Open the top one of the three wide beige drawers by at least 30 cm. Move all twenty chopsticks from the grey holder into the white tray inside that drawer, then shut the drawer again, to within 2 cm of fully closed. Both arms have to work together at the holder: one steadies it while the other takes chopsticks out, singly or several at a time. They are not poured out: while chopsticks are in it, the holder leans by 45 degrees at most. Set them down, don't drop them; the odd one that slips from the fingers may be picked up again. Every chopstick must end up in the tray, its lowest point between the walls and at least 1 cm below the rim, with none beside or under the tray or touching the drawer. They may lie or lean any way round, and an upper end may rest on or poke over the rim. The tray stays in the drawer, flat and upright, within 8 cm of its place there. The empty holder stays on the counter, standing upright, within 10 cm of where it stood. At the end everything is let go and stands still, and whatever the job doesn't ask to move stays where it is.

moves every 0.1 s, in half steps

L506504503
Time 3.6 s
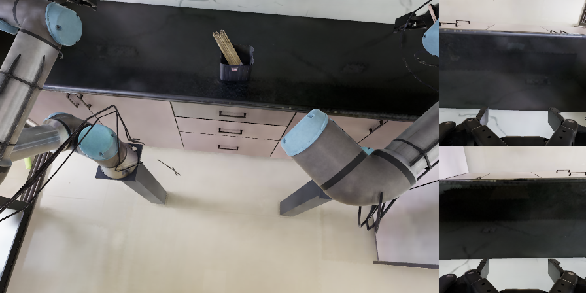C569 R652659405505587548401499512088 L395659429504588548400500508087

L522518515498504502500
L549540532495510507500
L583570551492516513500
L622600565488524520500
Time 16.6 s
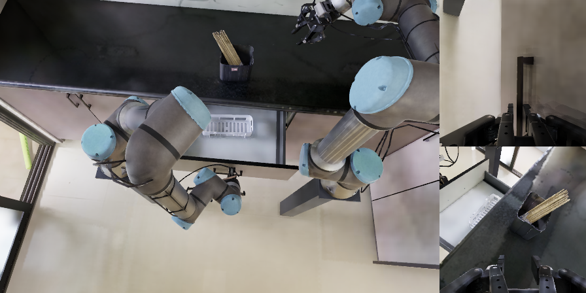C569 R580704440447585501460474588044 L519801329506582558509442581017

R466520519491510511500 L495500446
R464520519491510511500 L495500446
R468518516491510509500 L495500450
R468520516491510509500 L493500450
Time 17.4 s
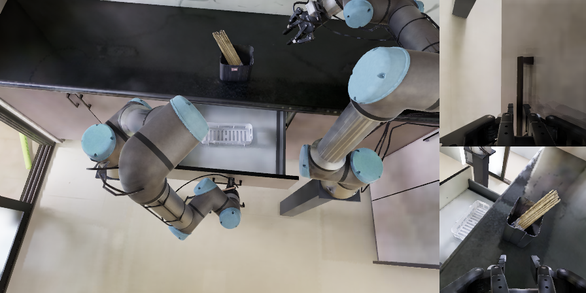C569 R572708444440580500470477593041 L518801318506582557509442581017

R466522517491510511500 L493500448
R464522517491512511500 L493500448
R468520514491510509500 L494500452
R468520514491510509494 L494490458500500500509
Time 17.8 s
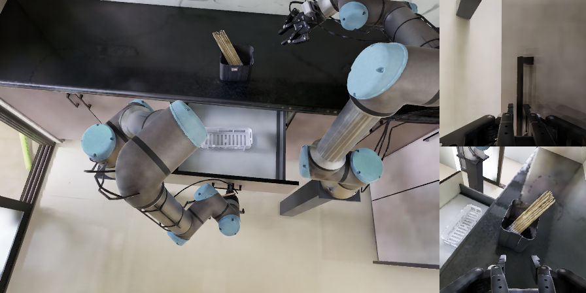C569 R568710446437578500475479594041 L517801312506582557509442581017

R468520514491510509494 L495480464500500500509
R466522517489510511494 L496470468500500500509
R466522517489510511490 L496462468498500500509
R466522517489510511500 L496458470
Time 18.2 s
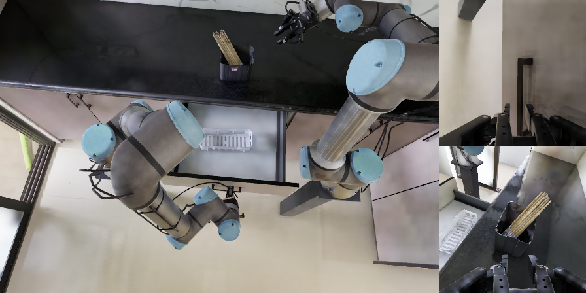C569 R565712448434575500479481596035 L516799309506582558509442581026

R466522517491510511500 L496456472
R466522517491510511500 L496454472
R470518514493510509500 L499460476
R470518514491510509500 L500458482500500500517
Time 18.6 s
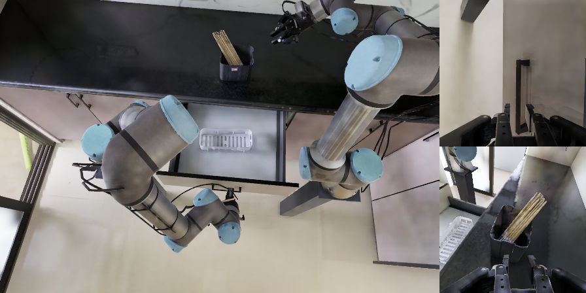C569 R560715450430572500484484598031 L516793305506582557509443581026

R470520514491510509500 L498458486500500500517
R468520514491510511500 L499454490500500500517
R468522514491510511500 L499452492500500498517
R466522517491510511500 L499450492500500498505
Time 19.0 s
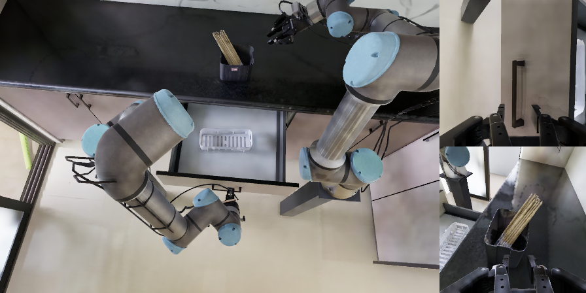C569 R557717452428569501489487599031 L516788304506582557509443581043

R466522517491510511500 L499448492
R466522517489510511500 L499448494
R466522517489510511500 L499448494
R473518512491508509500 L499458496
